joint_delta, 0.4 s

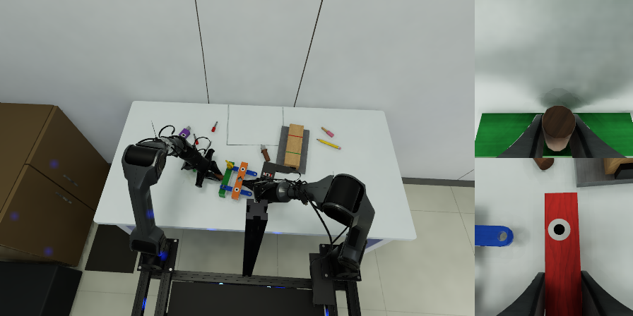R joints 64 106 -54 -48 44 112, 249 -60 56, 48 -10 -87, -22 -98 -1, 26. L joints -7 117 -59 -51 53 -48, 296 129 25, -15 -62 -77, 97 -22 0, 20. Camera -179 21 1016, 49 3 -87, 4 -100 -1

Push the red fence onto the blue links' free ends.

R510532467499510510474 L497499499500501498480
